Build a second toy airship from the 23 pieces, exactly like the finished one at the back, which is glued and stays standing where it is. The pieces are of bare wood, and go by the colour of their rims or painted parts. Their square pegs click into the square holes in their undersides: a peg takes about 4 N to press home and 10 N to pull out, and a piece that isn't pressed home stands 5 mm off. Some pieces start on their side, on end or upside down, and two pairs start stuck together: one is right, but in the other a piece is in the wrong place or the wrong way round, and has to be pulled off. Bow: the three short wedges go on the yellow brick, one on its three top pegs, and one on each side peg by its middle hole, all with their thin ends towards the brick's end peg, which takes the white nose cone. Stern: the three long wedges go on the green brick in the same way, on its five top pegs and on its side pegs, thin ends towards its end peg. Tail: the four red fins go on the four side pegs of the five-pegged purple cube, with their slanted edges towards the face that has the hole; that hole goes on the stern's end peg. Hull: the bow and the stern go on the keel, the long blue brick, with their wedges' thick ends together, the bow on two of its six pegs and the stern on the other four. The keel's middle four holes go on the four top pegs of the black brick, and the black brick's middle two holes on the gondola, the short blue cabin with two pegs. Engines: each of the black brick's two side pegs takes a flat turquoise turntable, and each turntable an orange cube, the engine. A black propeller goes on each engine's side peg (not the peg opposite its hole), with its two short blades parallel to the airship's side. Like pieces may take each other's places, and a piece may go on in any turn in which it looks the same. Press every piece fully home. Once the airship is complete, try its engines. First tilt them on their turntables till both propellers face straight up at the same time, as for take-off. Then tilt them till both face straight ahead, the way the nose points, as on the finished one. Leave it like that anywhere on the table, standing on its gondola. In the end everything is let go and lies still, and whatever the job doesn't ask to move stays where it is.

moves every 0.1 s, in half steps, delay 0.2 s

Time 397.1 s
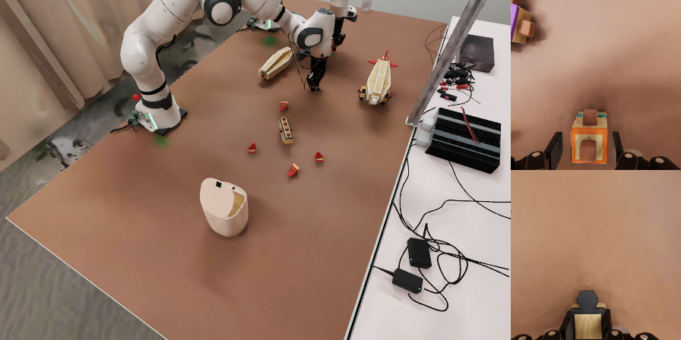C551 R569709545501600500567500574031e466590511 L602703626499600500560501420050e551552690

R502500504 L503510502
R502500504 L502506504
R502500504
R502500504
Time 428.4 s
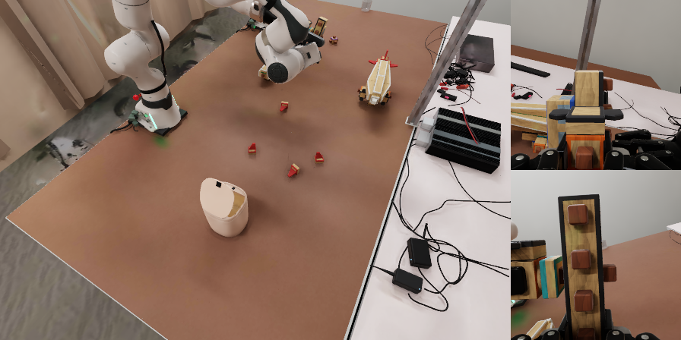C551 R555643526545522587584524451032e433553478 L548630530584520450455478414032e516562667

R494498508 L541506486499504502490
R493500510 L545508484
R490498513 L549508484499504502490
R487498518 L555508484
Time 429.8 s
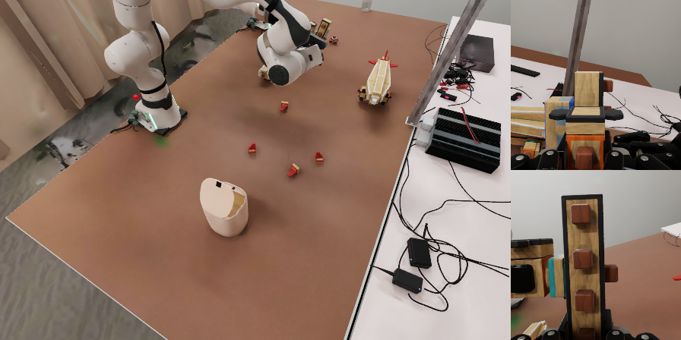C551 R558643524547520586583524449032e434554477 L552630527582520447451477416032e518562667

R488502506 L459500524502492501490
R494502495 L467500518
R500502490 L484502508
R503504490 L499504502502500504490
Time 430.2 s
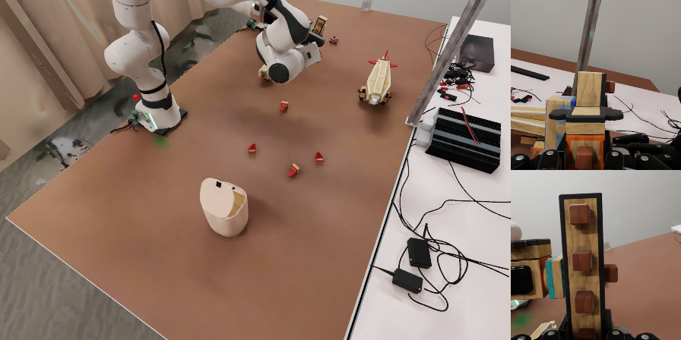C551 R555642528544520588584525452032e433553478 L549629530585518450454478414032e516562667

R504504491 L500504500
R504504491 L499504502
R503502492 L499502502
R502500494 L498502503
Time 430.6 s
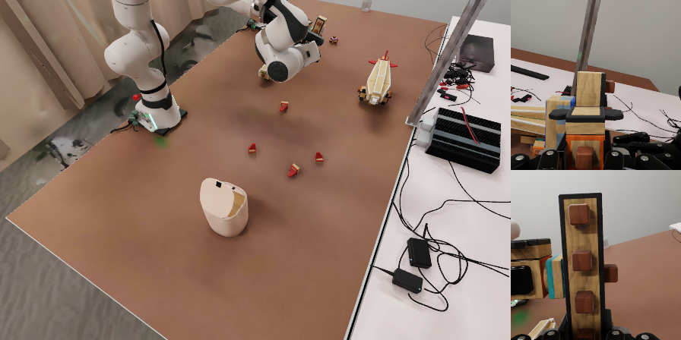C551 R555643527544522587584524451032e432553479 L548630530585519450454478414032e516562667

R504500495 L496502505
R504500495 L496500505
R504500495 L496500505
R504500495 L496500505
R504500495 L496500505
R504500495 L496500505
R504500495 L496500505
R504500495 L496500505
R504498495 L496500505
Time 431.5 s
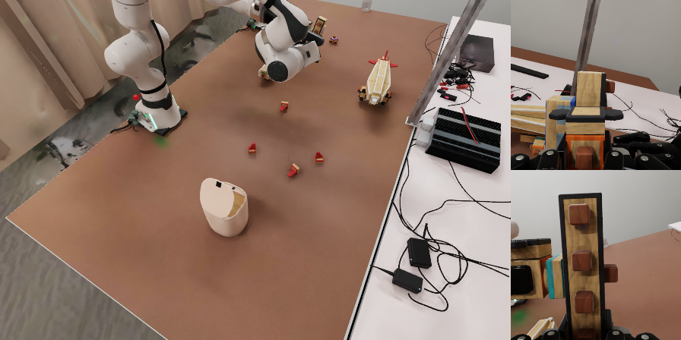C551 R555643527544522587584524451032e432553479 L549630529584519450454477414032e516562667

R504498495 L498500503
R504498495 L498500503
R504498495 L498500503
R504498495 L500500500505502496490
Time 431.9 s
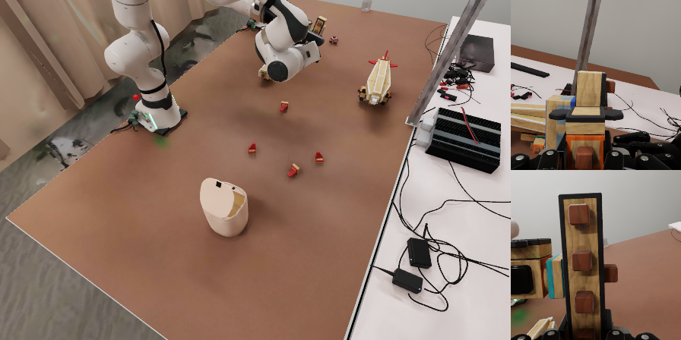C551 R555643527544522587584524451032e432553479 L548630530584520450455477414032e516562667

R504498495 L504498495510504493490
R504498495 L504498495509504494514
R504498495 L504498495505502496513
R502498497 L504498495501502498513
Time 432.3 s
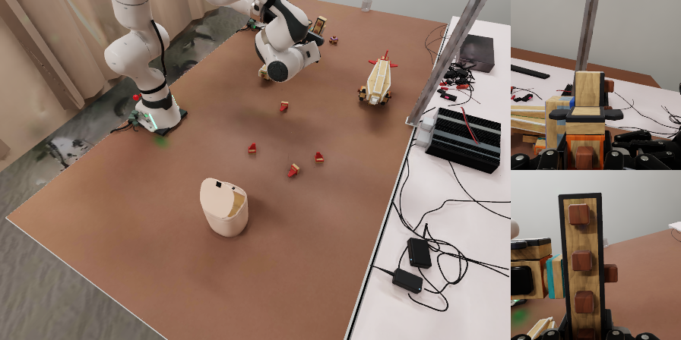C551 R555643527544522587584524451032e432553479 L548630529584520450453481414032e516562667

L504498498501500498507
R500498507 L507500498
R498498513 L508502499
R498500513 L510504500
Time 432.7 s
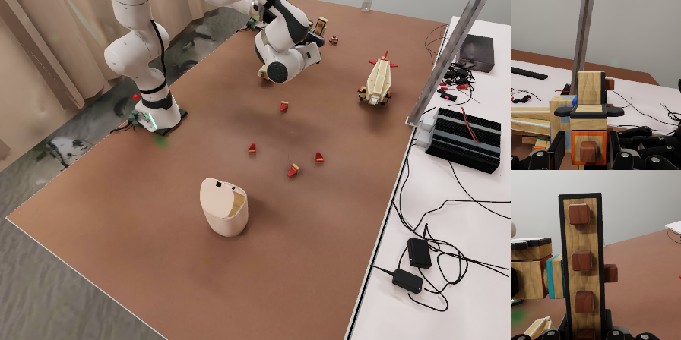C551 R555643525546523586583523450032e432553478 L548629529584520449452483414045e516562668

R498500513 L510504500
R497500510 L508504499
R498500506 L508504499
L508504499
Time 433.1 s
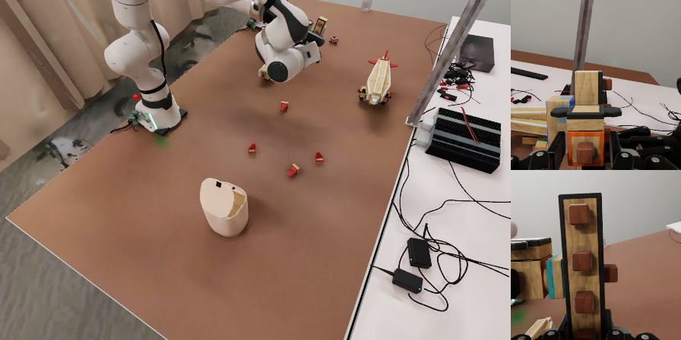C551 R555643526545522587584523451032e432553478 L548629529584520449452483414045e516561668

L506504499
L501502498
L485498506
L469494514
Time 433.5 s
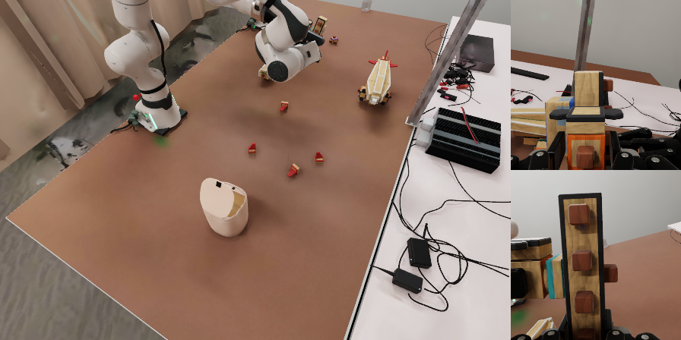C551 R555643526545522587584523451032e432553479 L549630529584520450453483414045e516562668

L445484536498500503500
L427478558496498509500
L461494606488492533505
L504510648478486556505
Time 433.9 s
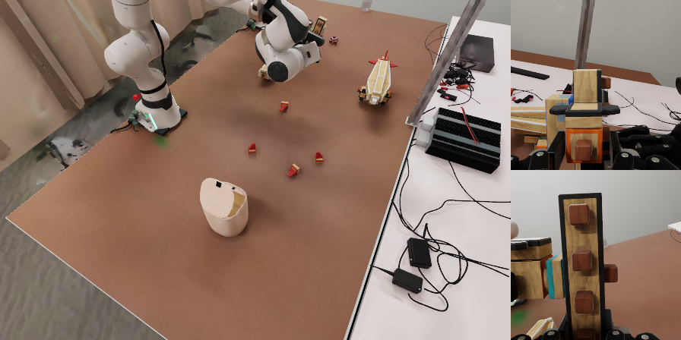C551 R555643526545522587584524451032e433553478 L546630530584521450453483413045e516561669

L549528682472478574505
L572540697469476584500
L579548704471470586500
L574554708472464584500
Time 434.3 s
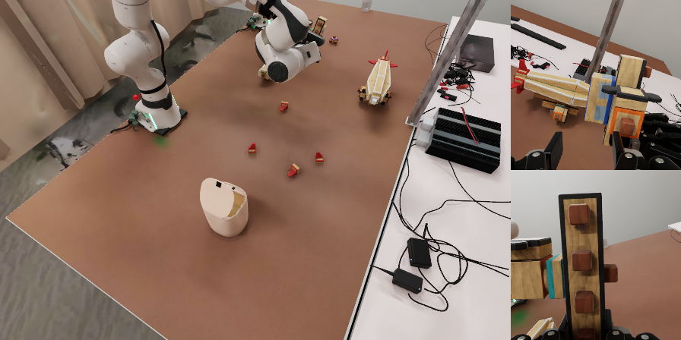C551 R555643527544522587584524451032e433553478 L544633545581538455468464412050e517554679

L565560706474460581500
L558564703475456576500
L554568698479452574500
L551568696482448571500
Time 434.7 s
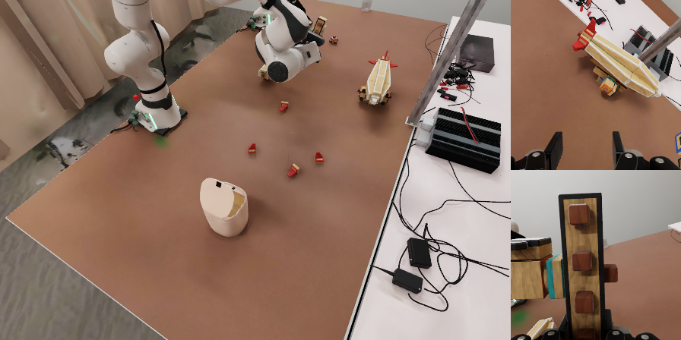C551 R555643527544522587584524451032e433553478 L558642571567565464504448415050e525544700

L549568692486444569500
L545568686488444566500
L542568684493442562500
L537570680496440562500
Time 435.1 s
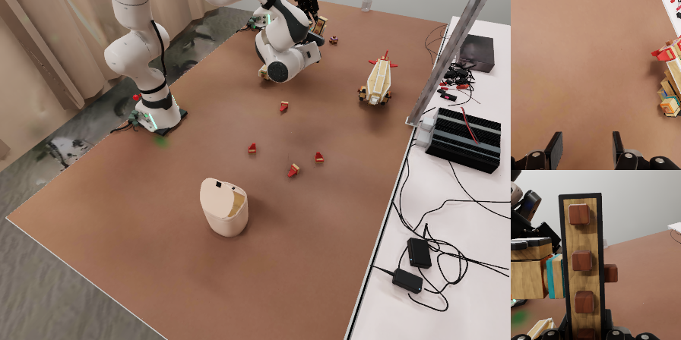C551 R555643526545522587584524451032e433553478 L569654598548584476547452426050e528541717

L532572677500438560500
L530576673503436560500
L524582671509438552500
L518586666512442547500
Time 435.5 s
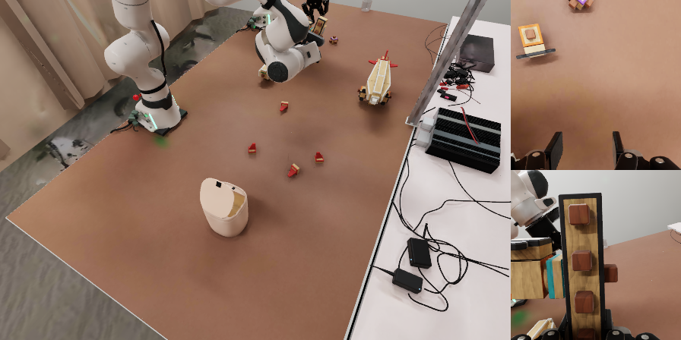C551 R555643526545522587584524451032e433553478 L579666624524596490581474448050e531542727

L501584638509458532500
L489584612506472522500
L481572566502486511500
L482560531498494506500
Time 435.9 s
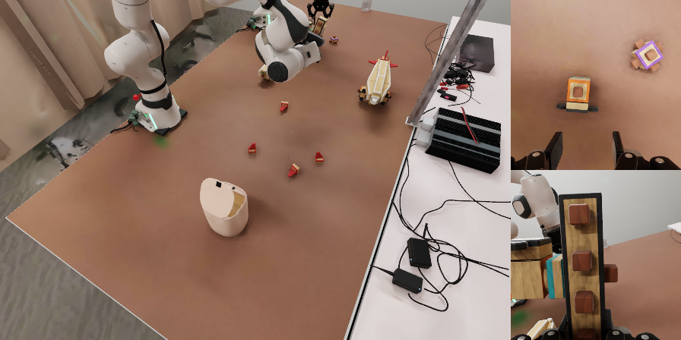C551 R555643526545522587584524451032e433553478 L584678648504600500596496473050e533542731

L486546509
L490536503
L492528501
L490524500
